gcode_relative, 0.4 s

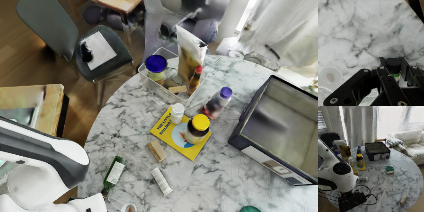R 365 -240 18, 5 10 -99, -89 46 0, 26. Camera 561 -215 661, 4 45 -89, 100 -7 0

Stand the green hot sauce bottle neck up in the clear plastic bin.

G91 G1 X-12.8 Y4.1 Z45.2 A0.0 B0.0 C0.0 S0.2
